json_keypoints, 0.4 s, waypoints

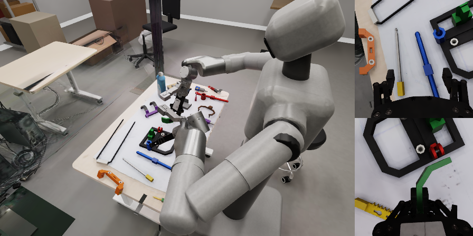R 456 -78 111, 14 45 -88, 92 -38 -5, 8. L 417 152 166, 70 4 -71, -27 -91 -31, 70. Camera 95 614 844, 32 -65 -69, -90 -44 0
{"right": {"points": [439.4, -132.7, 216.2, 443.2, -73.0, 111.3, 469.0, -83.7, 109.9]}, "left": {"points": [332.8, 147.4, 252.1, 404.8, 110.5, 152.7, 428.7, 192.6, 180.1]}}

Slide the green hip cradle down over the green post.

{"right": {"points": [515.4, -13.0, 238.9, 528.4, 45.9, 134.7, 546.8, 38.0, 134.4]}, "left": {"points": [345.5, 110.8, 188.9, 437.8, 79.9, 105.6, 464.3, 147.6, 158.2]}}
